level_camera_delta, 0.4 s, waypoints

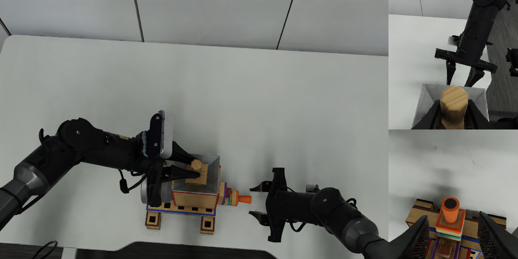R 140 865 201, -48 84 27, -8 26 -96, 44. L -4 680 221, 87 50 -4, -4 -2 -100, 20. Camera 943, 0 92 40, 100 0 0

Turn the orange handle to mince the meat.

R500500500500500500499 L500510502498499501480
